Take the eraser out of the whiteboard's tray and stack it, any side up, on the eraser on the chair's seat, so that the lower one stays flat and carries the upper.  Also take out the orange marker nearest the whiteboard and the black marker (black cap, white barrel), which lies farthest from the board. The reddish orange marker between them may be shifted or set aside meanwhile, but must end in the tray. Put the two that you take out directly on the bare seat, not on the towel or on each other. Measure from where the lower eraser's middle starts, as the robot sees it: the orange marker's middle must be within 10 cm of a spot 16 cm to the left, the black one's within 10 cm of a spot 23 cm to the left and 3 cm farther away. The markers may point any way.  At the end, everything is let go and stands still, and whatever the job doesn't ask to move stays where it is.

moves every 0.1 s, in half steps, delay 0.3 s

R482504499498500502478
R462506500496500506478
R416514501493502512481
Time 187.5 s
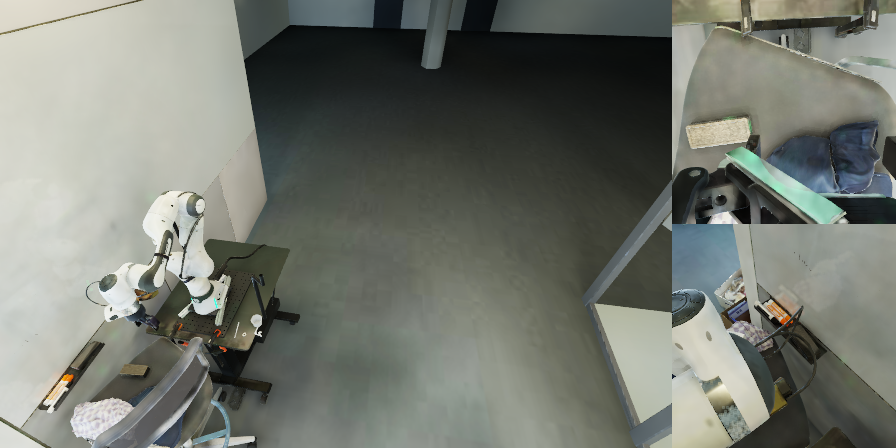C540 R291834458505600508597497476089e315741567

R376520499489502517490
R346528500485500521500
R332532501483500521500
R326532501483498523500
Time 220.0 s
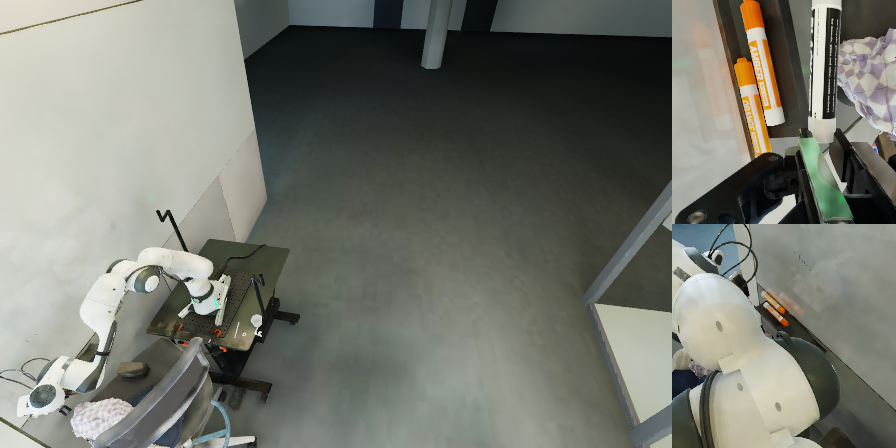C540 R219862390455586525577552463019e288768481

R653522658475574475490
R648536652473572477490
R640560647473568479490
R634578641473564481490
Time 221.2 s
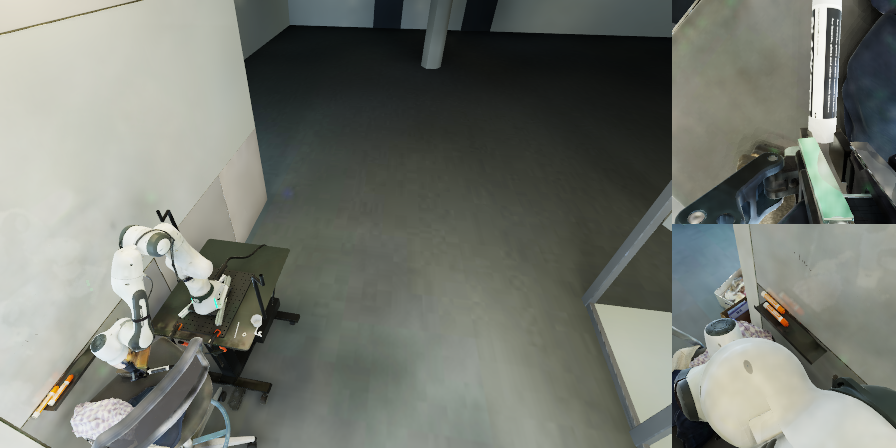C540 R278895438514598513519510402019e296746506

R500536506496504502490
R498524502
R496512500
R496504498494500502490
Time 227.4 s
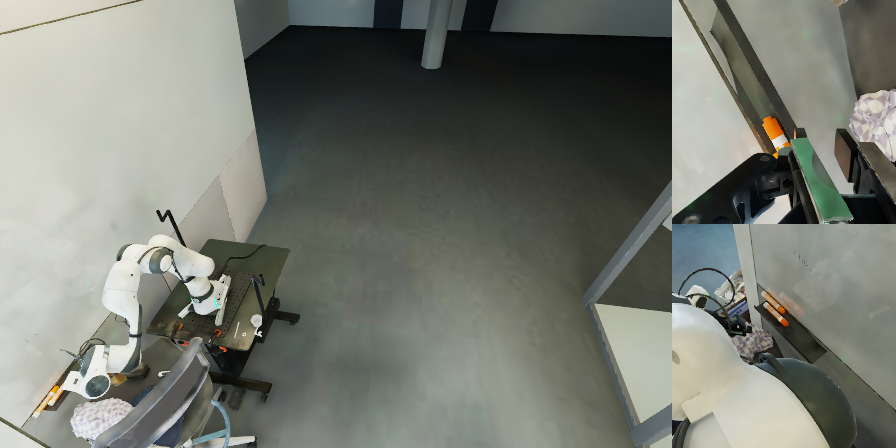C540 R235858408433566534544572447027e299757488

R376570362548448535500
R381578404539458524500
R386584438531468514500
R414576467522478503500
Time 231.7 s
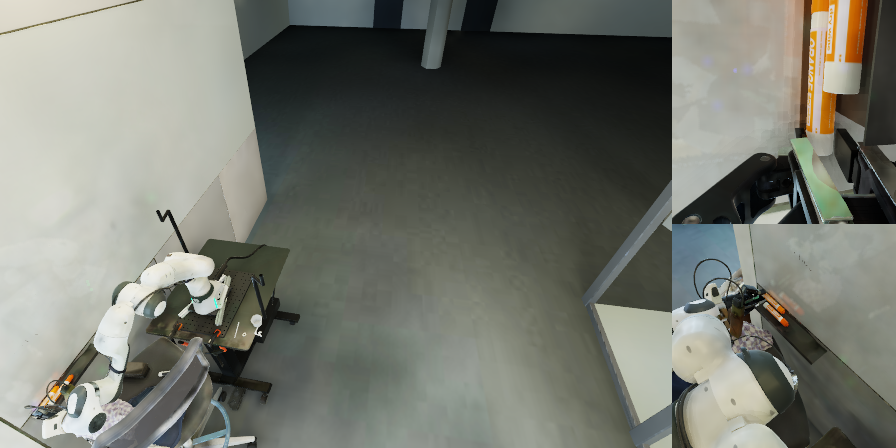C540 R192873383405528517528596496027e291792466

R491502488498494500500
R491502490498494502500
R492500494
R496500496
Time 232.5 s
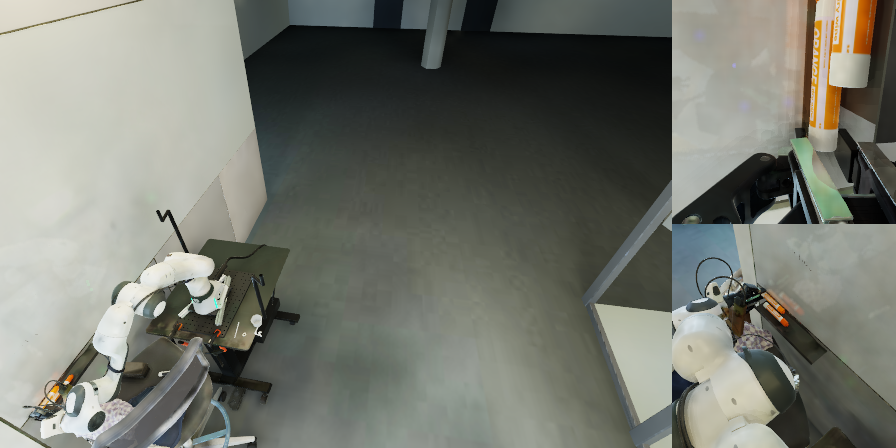C540 R190873381405528514528596497027e291792466

hold
hold
hold
hold
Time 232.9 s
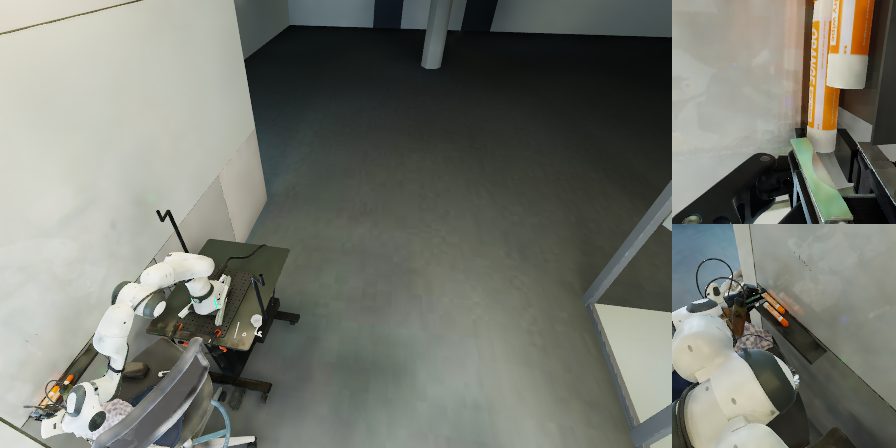C540 R190874381405528514528596496027e291792466

hold
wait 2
R500500500500500500474
R500500500500500500474
R500500500500500500476
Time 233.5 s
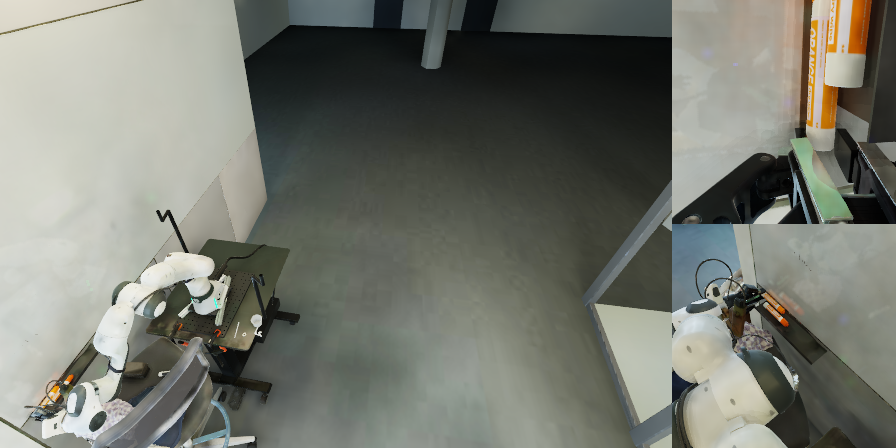C540 R191874381405528513528596496027e291792466

R500500500500500500480
R500500500500500500480
R500500500500500500480
hold
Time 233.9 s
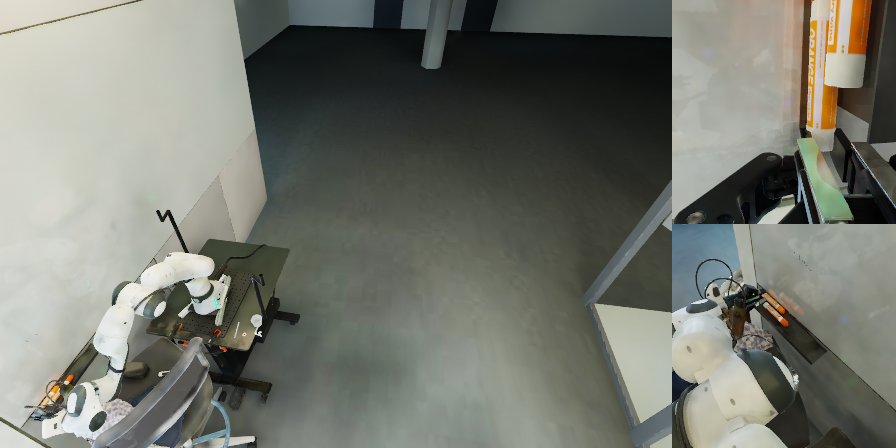C540 R191874381405528513527596496020e291791466

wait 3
R502486498
R502472494
R510438495
R516404497500502498490
R552408535489518485490
R588424575480534471490
R625460617474548457490
R650486638465554450490
R660502650461556448490
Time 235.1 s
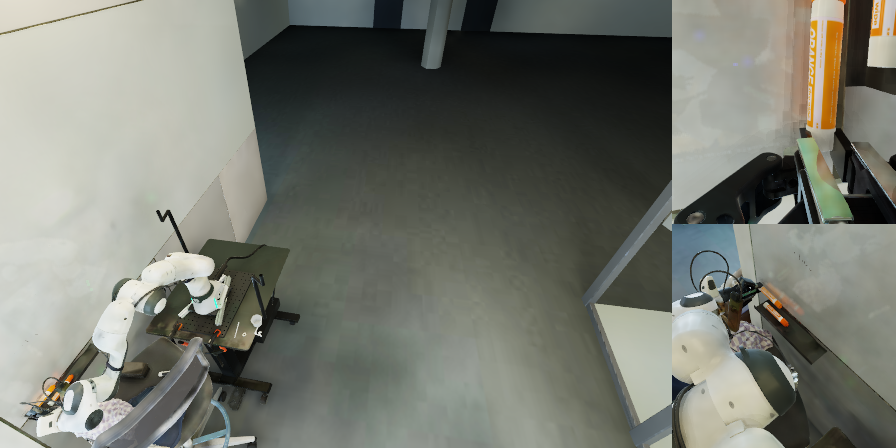C540 R193864380406529514528595490020e293786468

R661506656459558446490
R661506660459558446490
R661502660459560446490
R661506656457558446490
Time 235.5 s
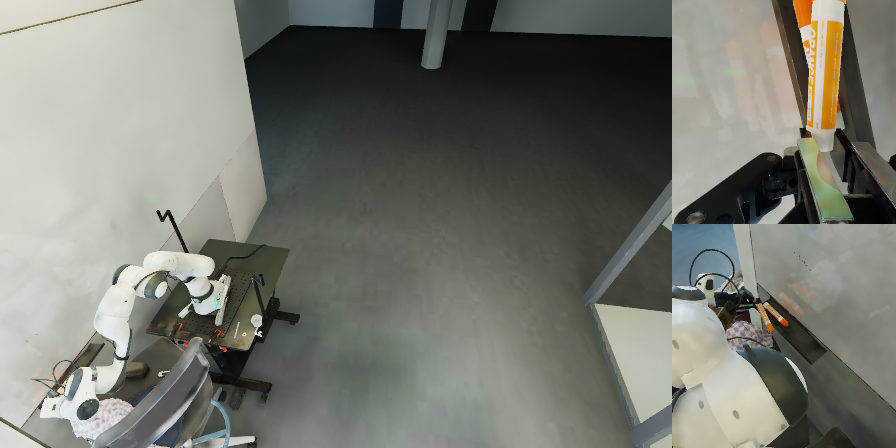C540 R211863395421553529542583464020e296771476

R660510648455556446490
R658524644453554448490
R656534640453554450490
R651552634455552454490
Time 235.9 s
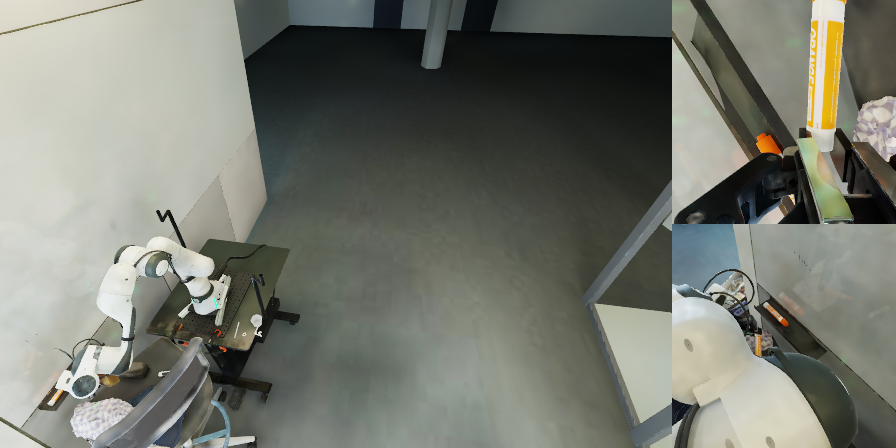C540 R232866415448577537545562435020e297756491

R647564628458550458490
R638582617460544462490
R630596607462542466490
R617604596466538470490
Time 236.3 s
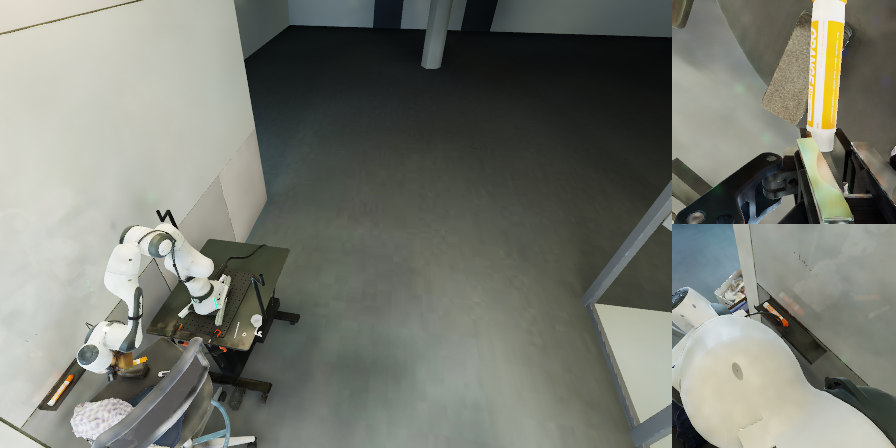C540 R253874434478593529535536413020e298745508

R603606585471534474490
R573598558479522481490
R544590534485510489490
R521570511492502494490
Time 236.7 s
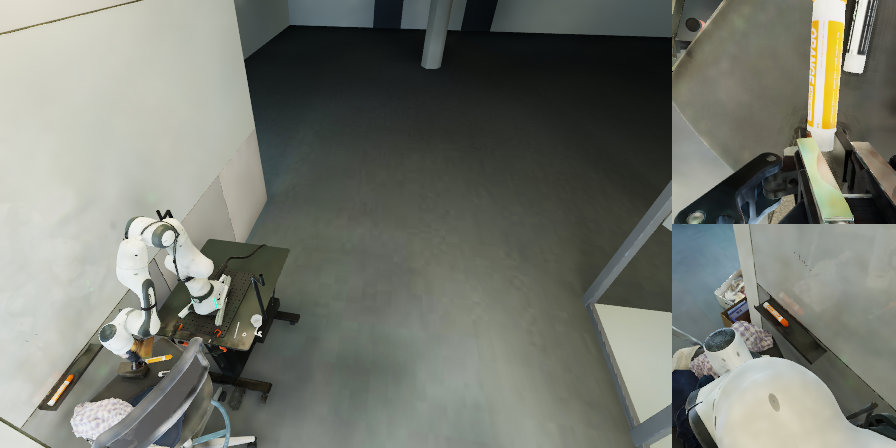C540 R272891450500599515519515403020e299742516

R508554496494498496490
R501538488496496498490
R499526484496496498490
R497512482496496498490
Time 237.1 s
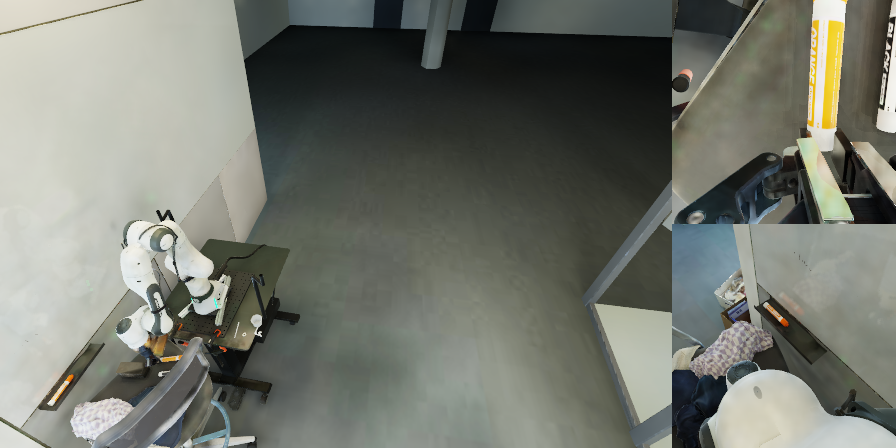C540 R280904458506599509510508401020e298743511

R497504480496496496490
R497500480496494496490
R497498480496494496490
R497498480496494498490
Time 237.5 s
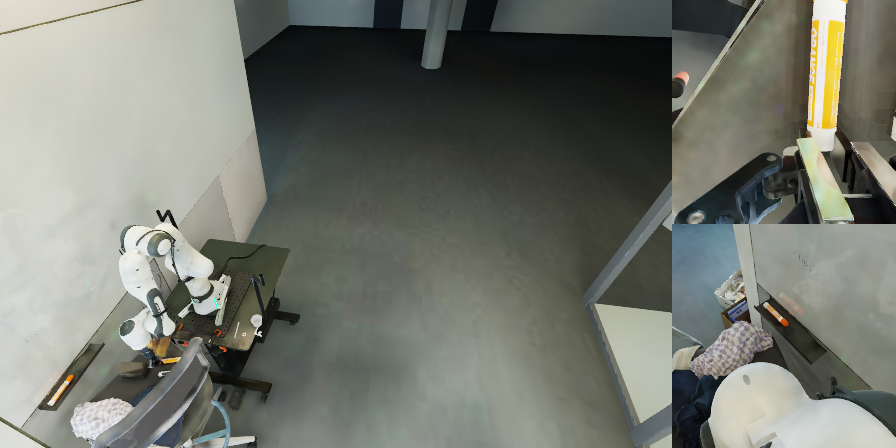C540 R280908458506599509510508401020e297745507

R499498480496494498490
R499498482
R499500488
R500502494
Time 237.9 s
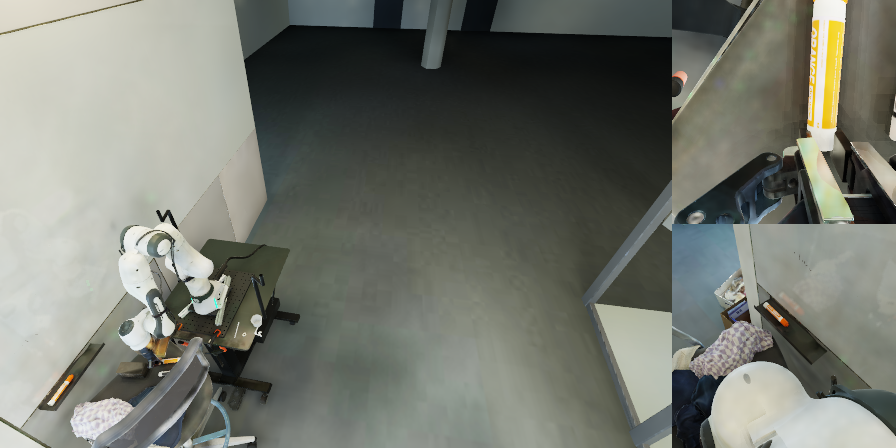C540 R280908458507599508510507401020e297745507

hold
hold
hold
hold
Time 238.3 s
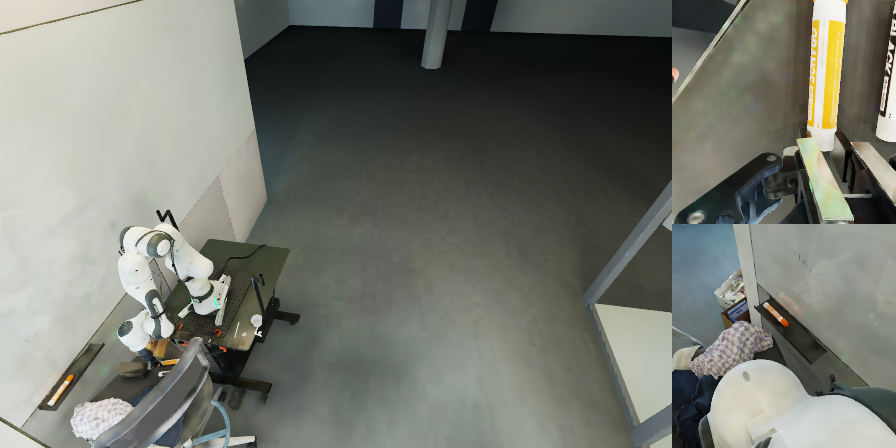C540 R280908456507599507512506401020e297746506

hold
R500498502500502500514
R500498502500502500512
R500498502500502500512
R500498502500500500506
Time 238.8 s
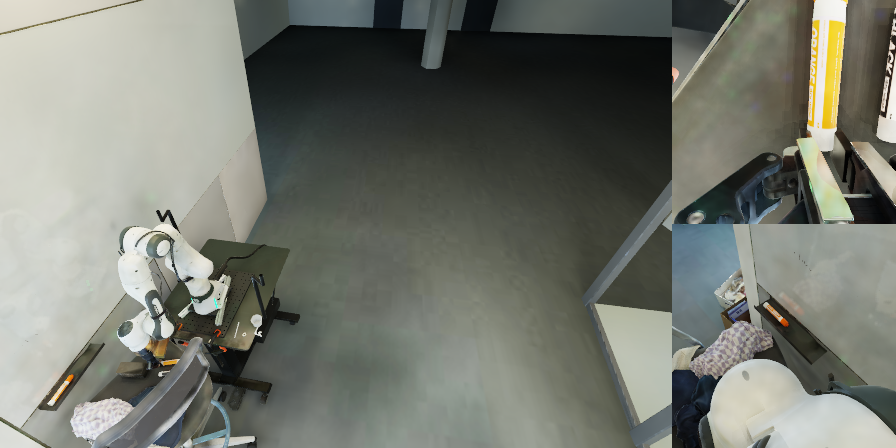C540 R280908456507599507513506401020e297746506

hold
hold
hold
hold
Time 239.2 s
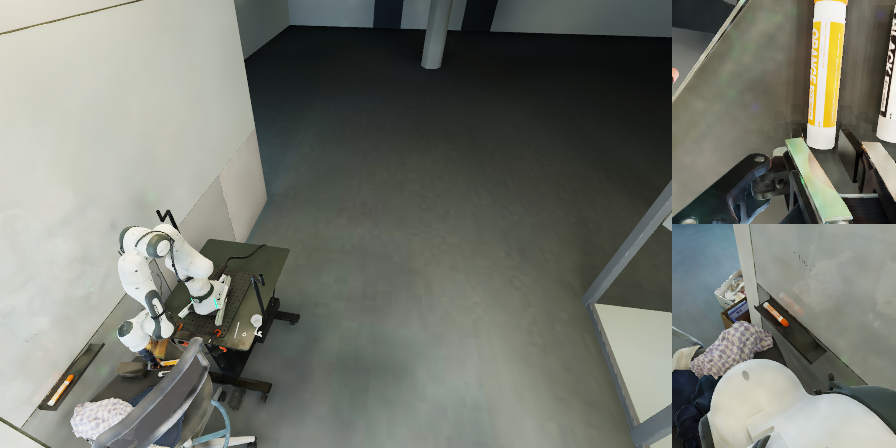C540 R280908456507599507512506401032e297746506

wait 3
R500480502
R500464502
R500420502
R502384508
R503352512
R503336516
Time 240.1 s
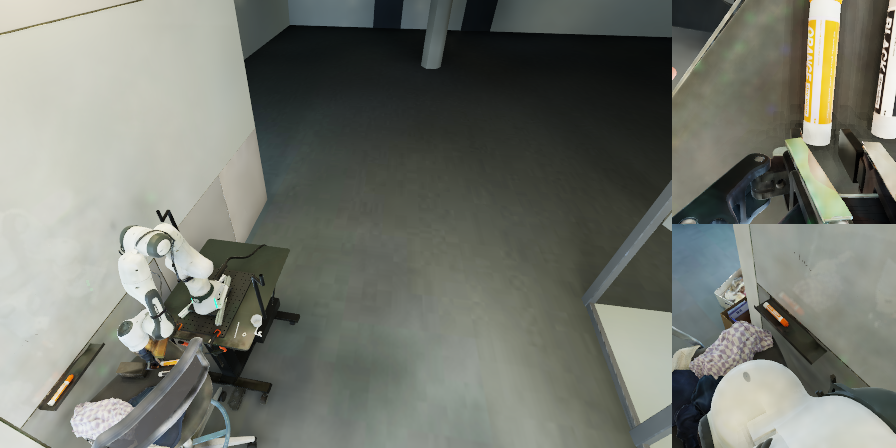C540 R279907455507600506512505401032e297745508

R505350520
R505370522
R503408524
R501438524504504502500
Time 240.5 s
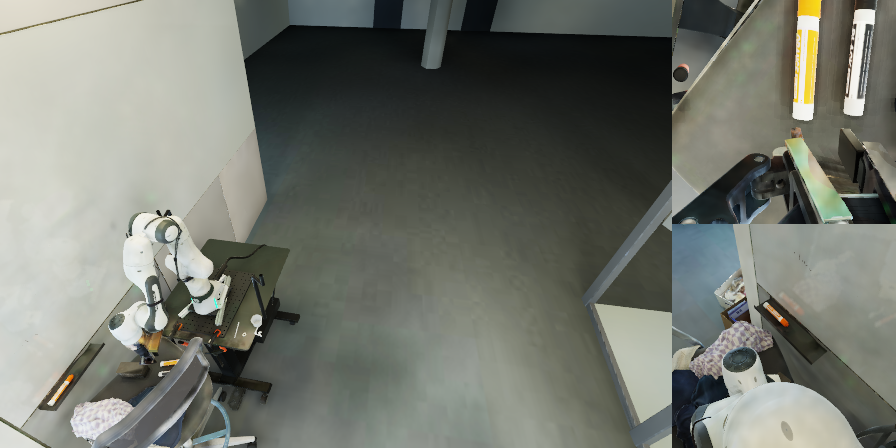C540 R279889453508599506514505401032e302739523

R499466522506504502500
R497484520506504502500
R497494518506504502500
R497498516506504502500
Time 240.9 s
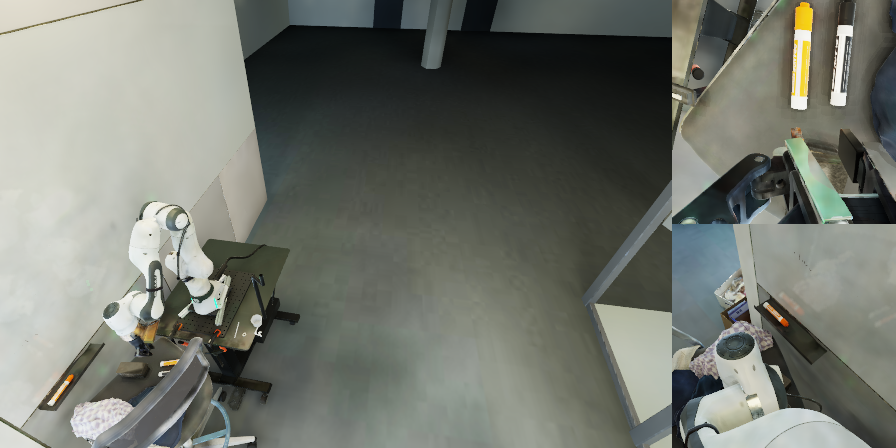C540 R280875453508600504514503401032e307737538

R497498516506504504500
R495498514506504504500
R497498512504504502500
R498496508
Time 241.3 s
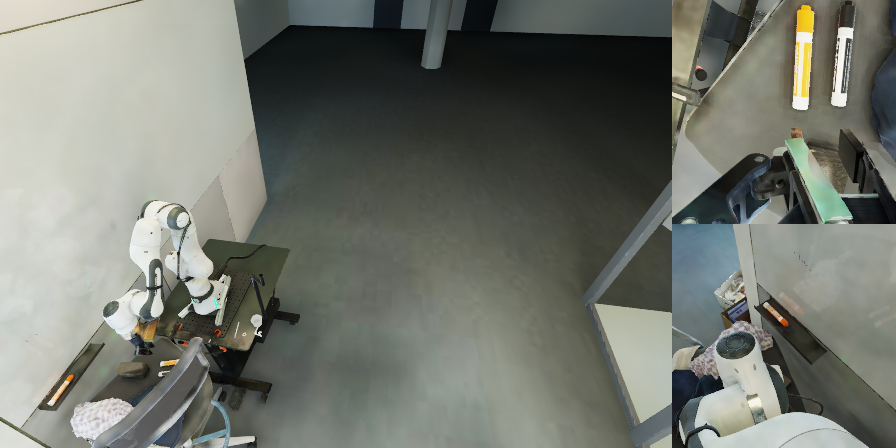C540 R280874454508600505514503401032e307737540

R502496504
R504498500
R504500498
R504500498
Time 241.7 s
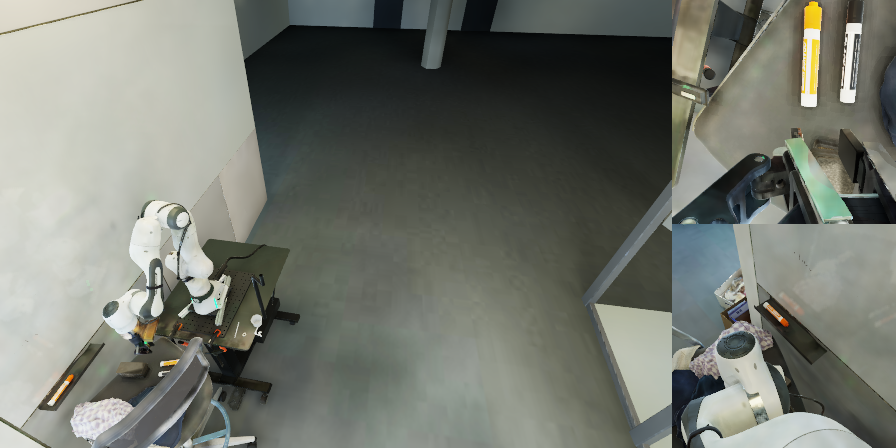C540 R279873456508600507512506401032e307737540

hold
hold
hold
hold
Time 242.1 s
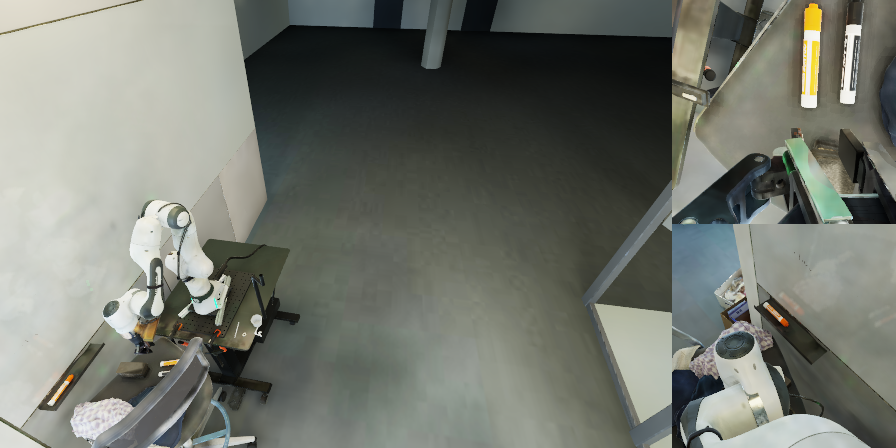C540 R279873456507600507512506401032e308737541

hold
hold
hold
hold
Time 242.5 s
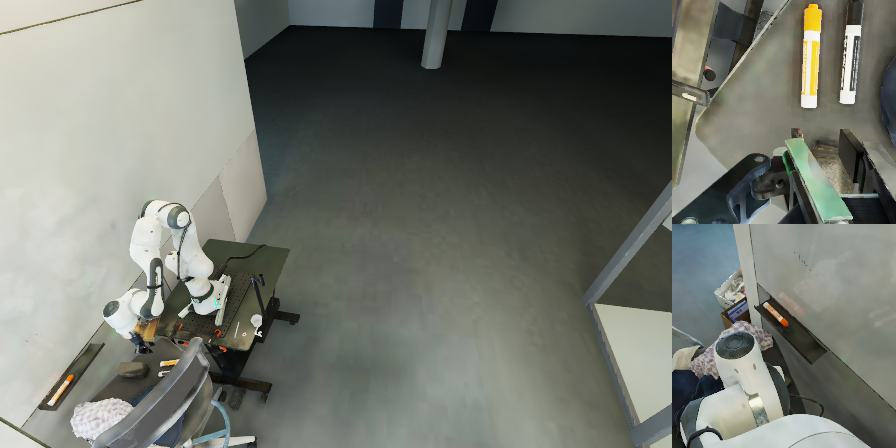C540 R279873456508600507512506401032e308737541

hold
hold
hold
hold
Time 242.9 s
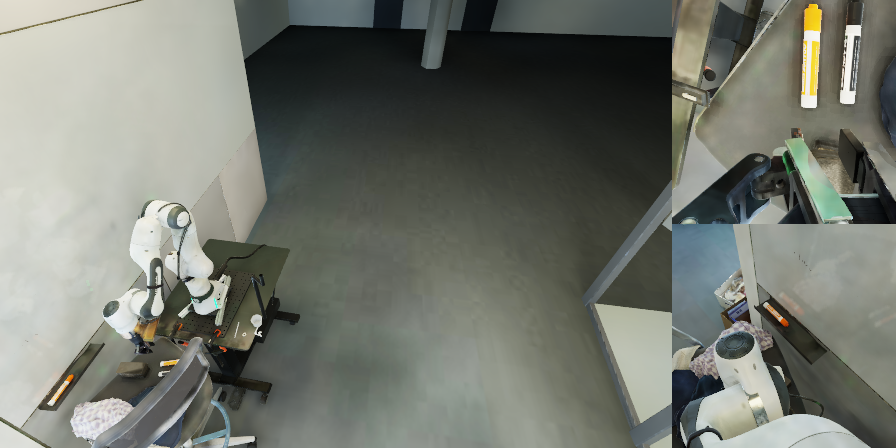C540 R279873456508600507512506401032e308737541

hold
hold
hold
hold
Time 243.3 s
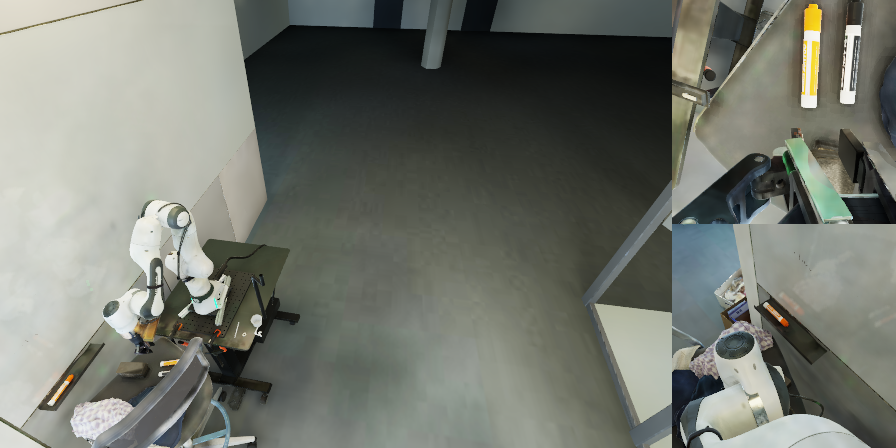C540 R279873456508600507512506401032e308737541

done
